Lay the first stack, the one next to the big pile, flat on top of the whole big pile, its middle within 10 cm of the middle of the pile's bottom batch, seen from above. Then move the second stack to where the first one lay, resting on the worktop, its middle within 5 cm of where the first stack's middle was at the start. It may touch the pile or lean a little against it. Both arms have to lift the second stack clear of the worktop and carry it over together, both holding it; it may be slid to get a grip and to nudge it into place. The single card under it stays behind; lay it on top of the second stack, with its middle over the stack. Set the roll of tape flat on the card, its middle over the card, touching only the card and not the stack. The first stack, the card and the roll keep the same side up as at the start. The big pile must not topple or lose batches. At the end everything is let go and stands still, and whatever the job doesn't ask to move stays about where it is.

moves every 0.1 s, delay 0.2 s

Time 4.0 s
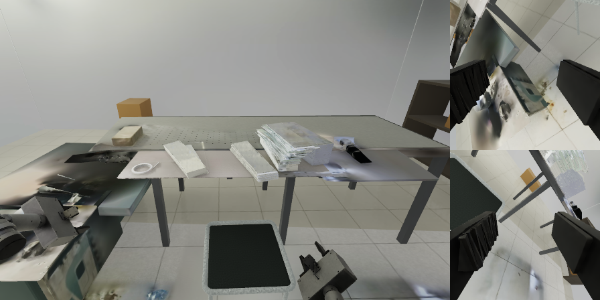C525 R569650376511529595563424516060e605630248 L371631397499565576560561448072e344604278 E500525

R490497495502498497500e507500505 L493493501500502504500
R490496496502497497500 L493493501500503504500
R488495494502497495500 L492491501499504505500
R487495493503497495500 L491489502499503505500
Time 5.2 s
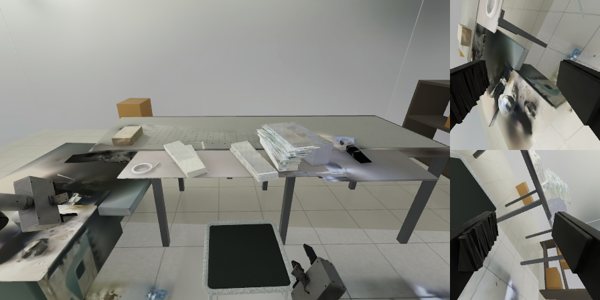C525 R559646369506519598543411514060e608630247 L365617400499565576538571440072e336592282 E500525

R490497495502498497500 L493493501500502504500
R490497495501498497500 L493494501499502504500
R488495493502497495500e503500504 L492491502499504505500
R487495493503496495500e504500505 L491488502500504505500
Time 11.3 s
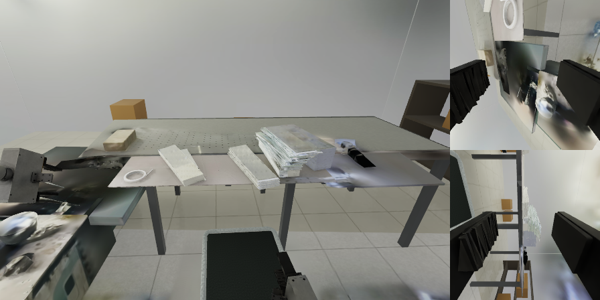C525 R539638352489501599500400501060e611632246 L357600399499564577503577437072e328576280 E500525

L498501499 B518505495
L498501500 B518505495
L498502500 B518505496
L498502499 B518505496
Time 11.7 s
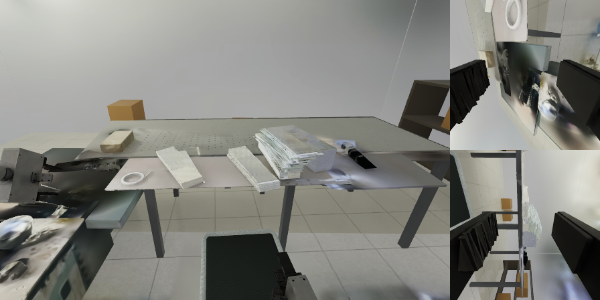C526 R539638356489501599500400501060e611632250 L357599404499564577503577436072e328576285 E500525

L498501499 B518505496
L498501499 B518505496
L498501499 B519505496
L498501500 B519505496
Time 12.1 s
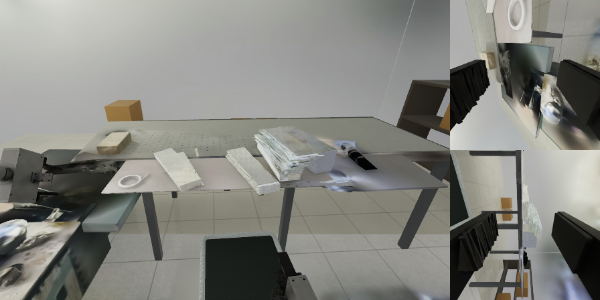C525 R539638358489501599500400501060e610632251 L357600406499564577502577436072e327576288 E500525

L498501500 B519505496
L498501499 B519505496
L498501499 B518505496
L498502500 B518506496
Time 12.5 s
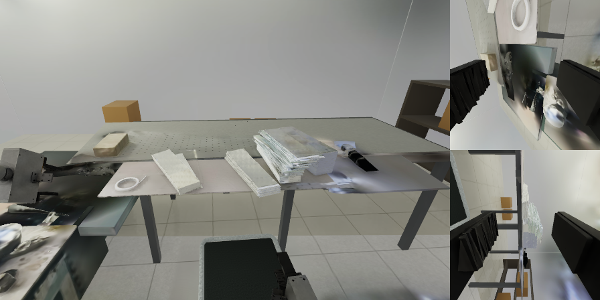C525 R540637356489500599500400501060e611631249 L358599404499564577503577436072e328576285 E500525

L498502500 B518506496
L498501499 B518506496
L498501499 B518505496
L498501500 B518505496
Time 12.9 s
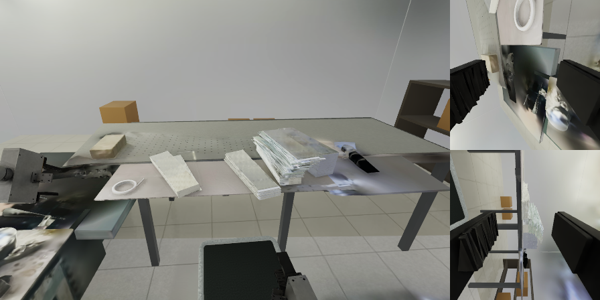C525 R540639359489500599500400501060e612633252 L358601405498564577503577436072e329577287 E500525

L498501500 B518505496
L498501499 B519505496
L497501499 B519505496
L498501499 B519505496
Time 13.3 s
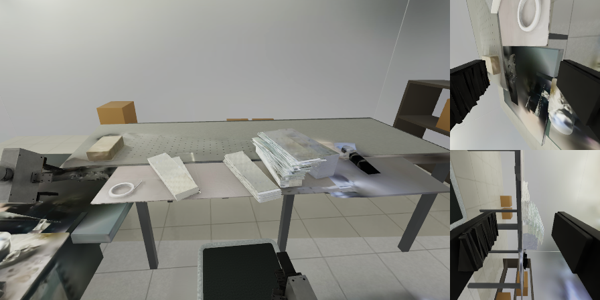C524 R538636356489500599500400501060e610630249 L356598403499564577503577436072e327574284 E500525

L498501499 B519505496
L498501500 B518505496
L498502500 B518505496
L498501500 B518505496
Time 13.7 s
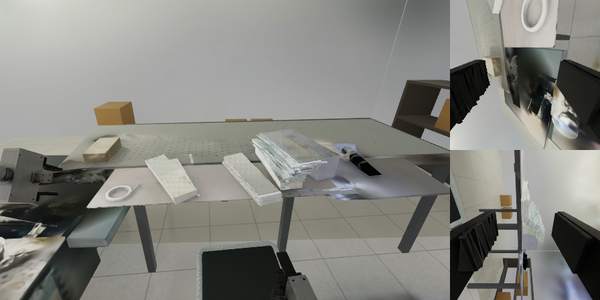C525 R540637360490500599500400501060e612631253 L359599408499564577502577436072e329576290 E500525

L498501499 B518505495
L498501499 B518506496
L498502499 B518506496
L498501500 B519506496
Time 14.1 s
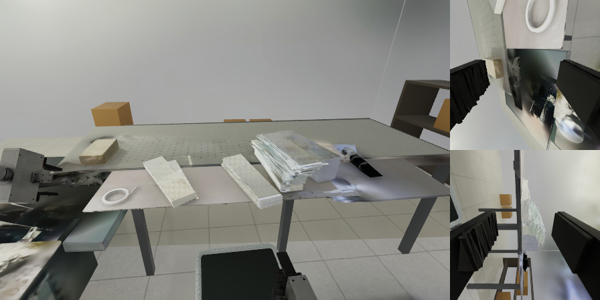C525 R541638355489500599500400501060e613632249 L359600402498564577503577436072e330576283 E500525

L498501500 B519505496
L498501499 B519505496
L498501499 B518505496
L498501500 B518505496
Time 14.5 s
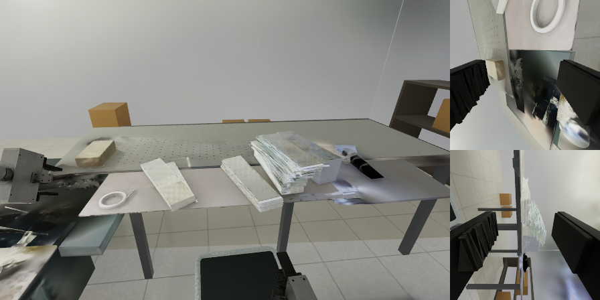C525 R540637357489500599500400501060e612631250 L358599403499564577503577436072e329576285 E500525

L498501500 B518505496
L498501499 B518505496
L498501499 B519505496
L498502500 B519505496
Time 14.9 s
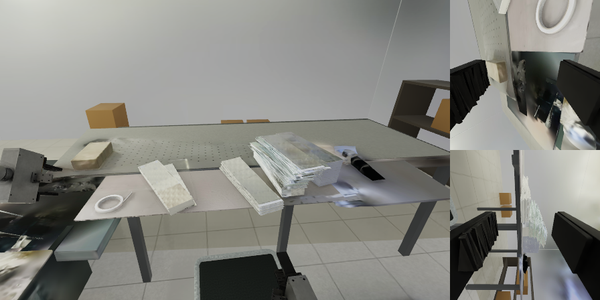C525 R540638355489500599500400501060e612632249 L358600402499564577503577436072e329576284 E500525

L498502500 B519505496
B518506495
L498501499 B518506495
L498501499 B518506496
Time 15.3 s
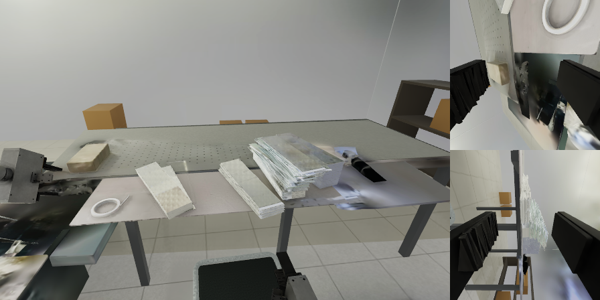C525 R542632358488500599500400501060e615626252 L359593403498564577503577436072e331570284 E500525

B518505496
B518505496
B518505496
B518505496
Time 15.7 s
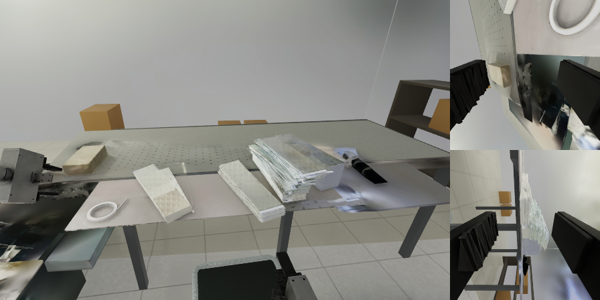C525 R540637358488500599500400501060e613632252 L358599404498564577503577436072e329576285 E500525

B519505496
B519505496
B519505496
B518505496
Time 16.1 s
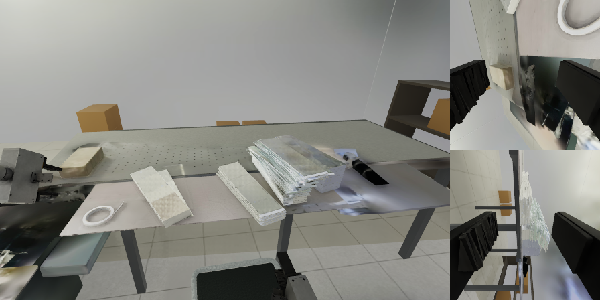C525 R542643361490500600500400501060e612637253 L360605410500564577502577436072e330581292 E500525

B518505496
B518506496
B518506496
B518506496
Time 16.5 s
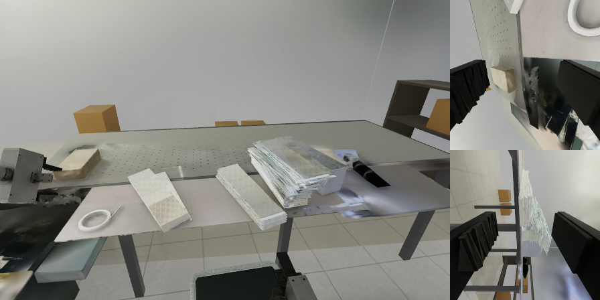C525 R539639358489500599500400501060e611634251 L357601405499564577503577436072e328578286 E500525

B518505496
B518505496
B519505496
B519505496
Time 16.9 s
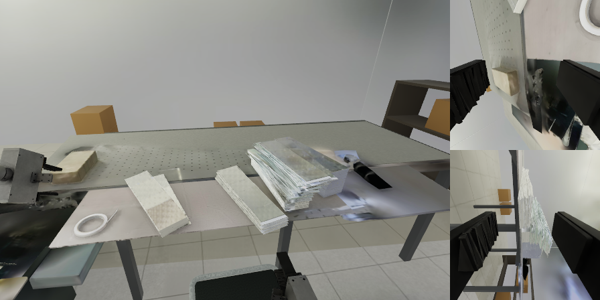C525 R536637358489500599500400501060e608631251 L354599405499564577503577436072e325575287 E500525

B519505496
B518505496
B518505496
B518506496
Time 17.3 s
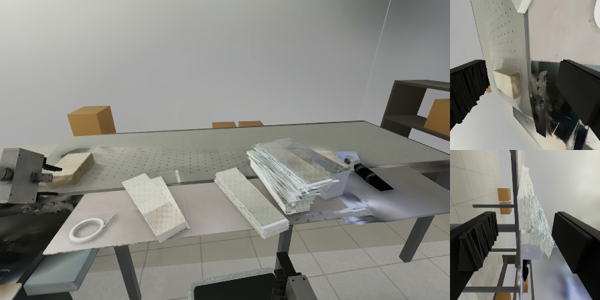C524 R542638358490500599500400501060e613632251 L360599406499564577502577436072e330576288 E500525

B518506496
B518506496
B518505496
B518505496
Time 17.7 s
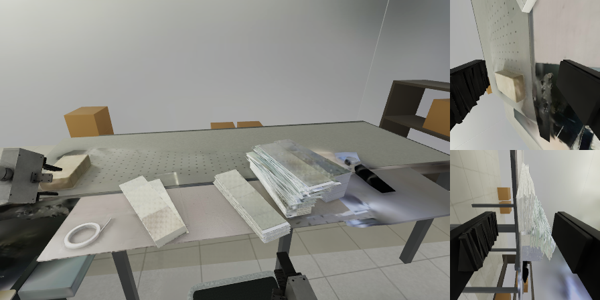C525 R538640361488500599500400501060e611634255 L356602407498564577503577436072e328578288 E500525

B519505496
B519505495
B519505496
B518505496
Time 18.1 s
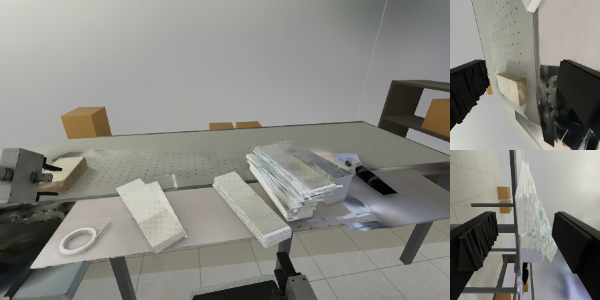C525 R537636357489500599500400501060e609631250 L356598405499564577502577436072e326575286 E500525

B518505496
B513504497
B508503498
hold
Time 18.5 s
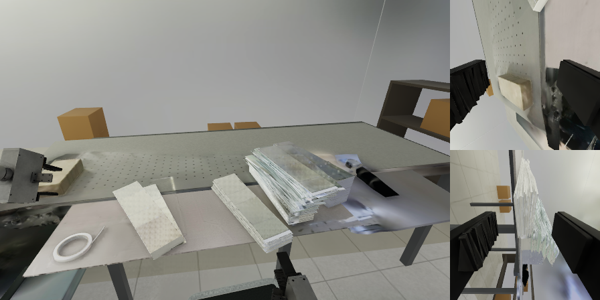C525 R538639357490500599500400501060e609633249 L356601405499564577502577436072e326577287 E500525

hold
hold
hold
E540607
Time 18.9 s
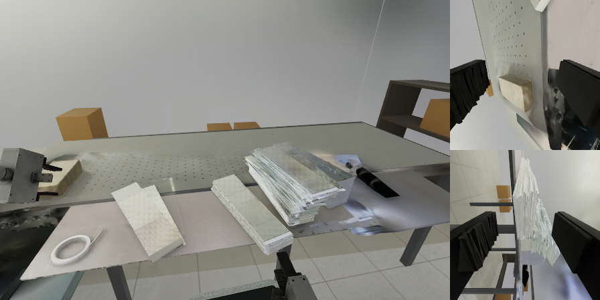C525 R539638357488500599500400501060e612632251 L356599401498564577504577436072e329576282 E502529

E540607
E516563
E501515
hold
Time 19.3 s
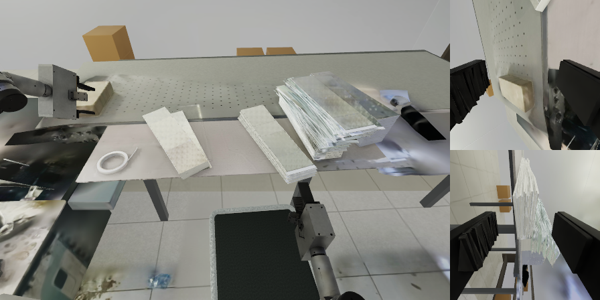C543 R556634347502500600500400500060e614628232 L382595417508564577495577437072e338572303 E508544

hold
R500500506
R500500511500500499500
R499500513
R499500514
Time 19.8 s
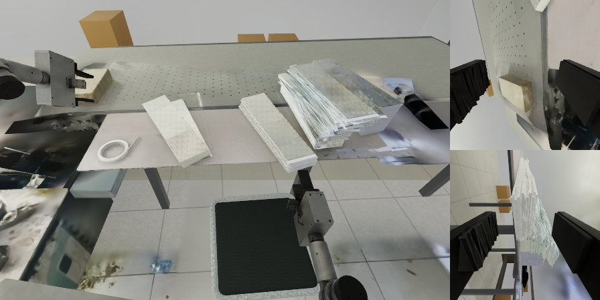C546 R556632350502500600500400500060e613627234 L382595417509564577494577437072e338571304 E508546

R499500515
R499500514
R499499511
R499499510500501499500
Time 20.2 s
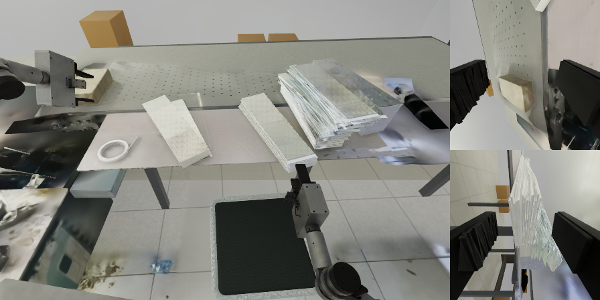C546 R556633355502500600499400500060e612627238 L382595417509564577494577437072e338571304 E508546

R499500510
R499500510
R500500509
R500500508
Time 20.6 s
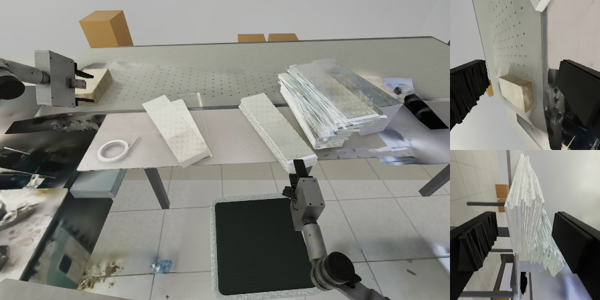C546 R556632360503500600499400500060e610627241 L382595417509564577494577437072e338571304 E508546

R500500507e502499510
R500500506e502499510
R500500506
R500500505
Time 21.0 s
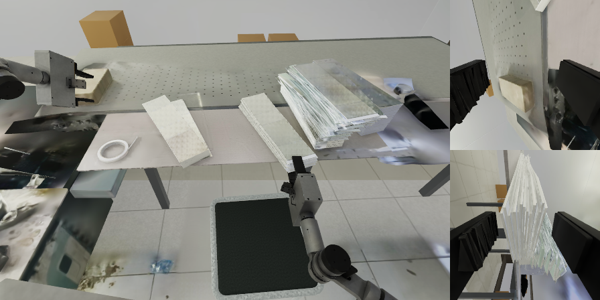C546 R555632362503500600499400500060e610627244 L382595417509564577494577437072e338571304 E508546

R500500505
R500500505
R500500504
R500500504
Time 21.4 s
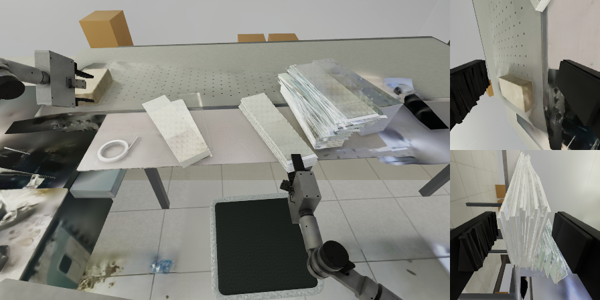C546 R555632364503500600499400500060e610627246 L382595417509564577494577437072e338571304 E508546

R500500504
R500500504
R500500505
R500500504
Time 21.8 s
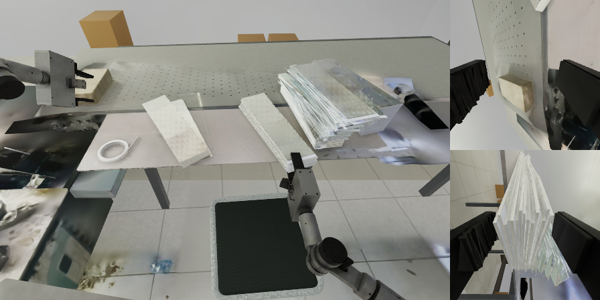C546 R555632366503500600499400500060e609627247 L382595417509564577494577437072e338571304 E508546

R500500503
R500500504
R500500504
R500500502
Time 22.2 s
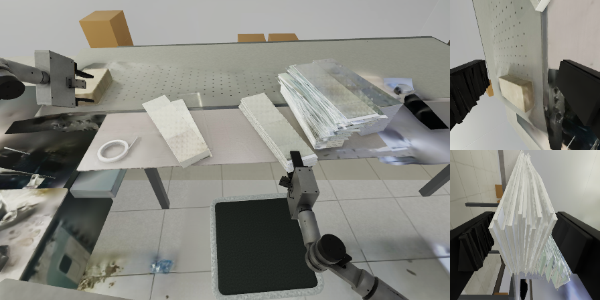C546 R555632367503500600499400500060e609627248 L382595417509564577494577437072e338571304 E508546

hold
hold
hold
R500500500500500500460
R500501500500500500460
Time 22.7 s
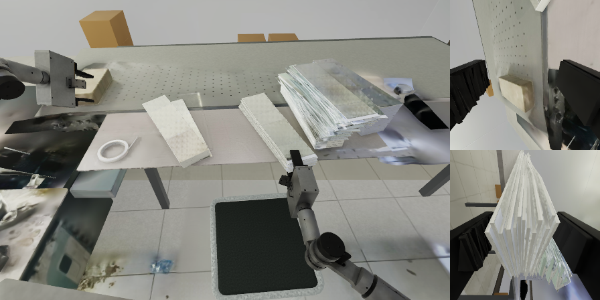C546 R555632368503500600499400500060e609627249 L382595417509564577494577437072e338571304 E508546

R501500500500500500466
R500500500500500500470
R500501500500500499470
R500501500500500500470
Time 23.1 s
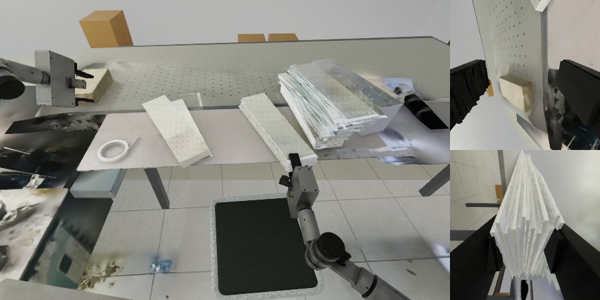C546 R555633368503500600499400500032e609627249 L382595417509564577494577437072e338571304 E508546

hold
hold
R500499500 L502500502
L503501503
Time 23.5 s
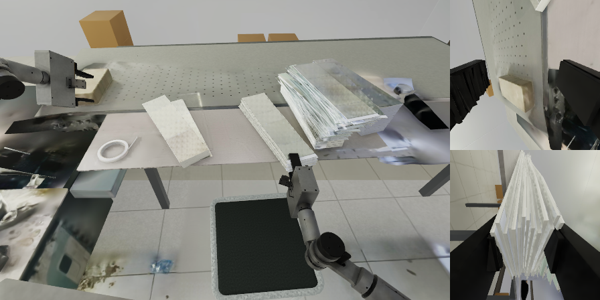C546 R555633368503500600500400500032e609627249 L382595417509564577494577437072e338571304 E508546

R500497500 L506502507500501501500
R500495500 L508503510
R500495500 L510502511
R500495500 L509502511
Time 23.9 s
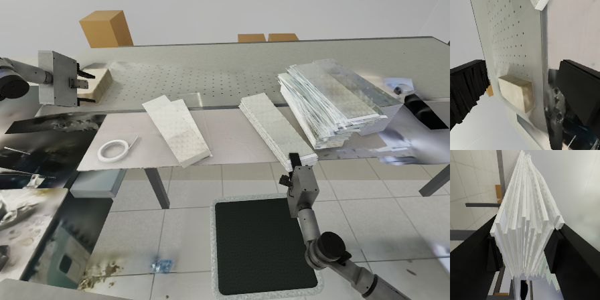C546 R555632368503501600499400501032e609627249 L384596420508564576493577436072e340572306 E508546

R500494500 L509503511
R500497500 L506502506
R501495500 L507501506
R501492500 L508503509
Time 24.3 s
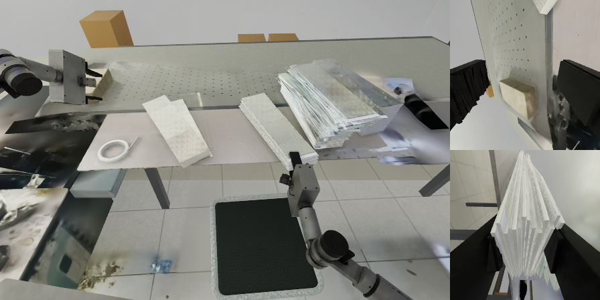C546 R555631368503501600499400501032e609627249 L387597424508564576493577436072e344573311 E508546

R501491500 L509503511
R501490500 L509503511
R501490500 L510502511
R501490500 L510503511
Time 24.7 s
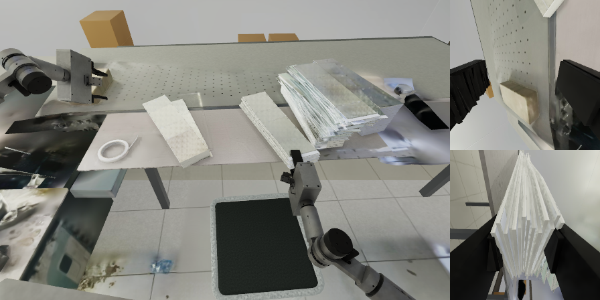C546 R556628368503502600498400502032e610627248 L390598428508564576493577436072e347575314 E508546

R501490500 L510503511
R501490501 L510503511
R501494501 L506501507
R502493500 L506501506
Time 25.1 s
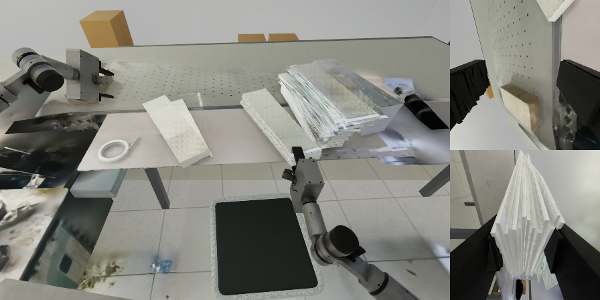C546 R556624368503502600498400502032e610627248 L394600433508564576493577436072e352576318 E508546

R502488500 L508503509
R502486500 L510503511
R502487500 L510503511
R503487501 L509503511
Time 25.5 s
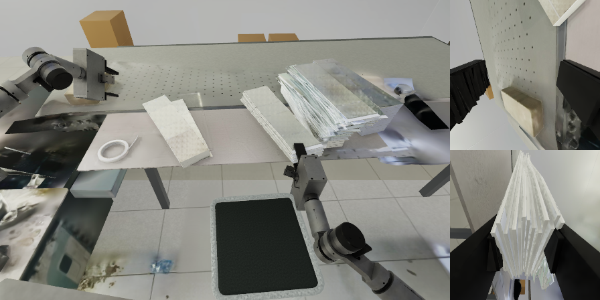C546 R557620368503502600498400502032e611627249 L397601436508564576493577436072e355577321 E508546

R503487501 L509503510
R502486500 L510502511
R502487500 L510502511
R501492500 L506501506
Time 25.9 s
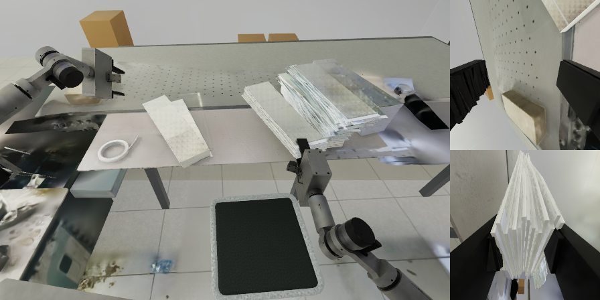C546 R558615368503502600498400502032e611627249 L401602440508564576493577436072e360577324 E508546

R502492500 L506502506
R502489500 L508503510
R502487501 L510503511
R502487501 L510503510
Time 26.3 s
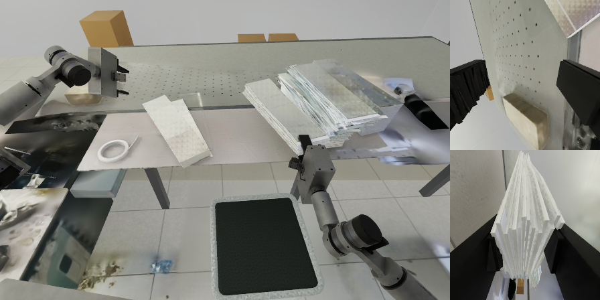C546 R559611368503502600498400502032e612626250 L404603444508564576493577436072e365577327 E508546

R502488500 L510503510
R503488500 L509503511
R503488500 L510502511
R502487501 L510502510
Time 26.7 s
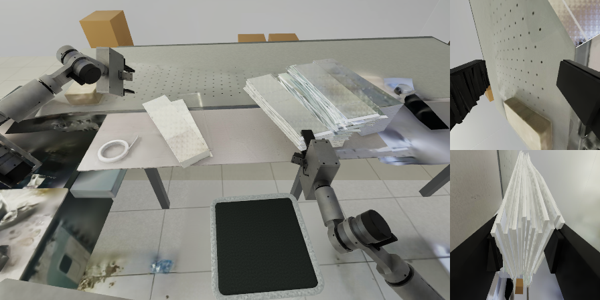C546 R560607368503502600498400502032e612626252 L408605449508564576493577436072e370577330 E508546

R501492501 L507501506
R501494500 L506502507
R501494500 L507503509
R501494500 L509502509
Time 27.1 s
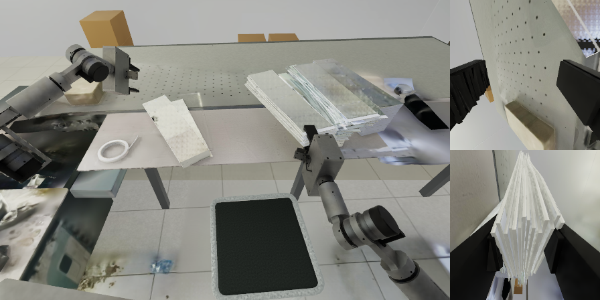C546 R560604369503502600498400502032e612626253 L410606452508564576493577436072e374577333 E508546

R500495500 L508502509
R500496500 L507502508
R501495500 L506502507
R501495500 L506501506
